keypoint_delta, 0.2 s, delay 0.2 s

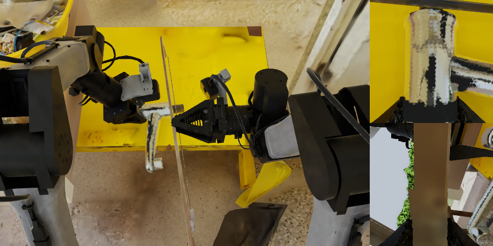R -19 596 328, -100 5 -5, 4 98 19, 33. L -112 685 410, 51 86 5, 13 -2 -99, 42. Camera 709, -1 87 49, 100 1 0

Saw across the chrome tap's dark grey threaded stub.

R508528479500542521499478500 L500503500491503541503501458
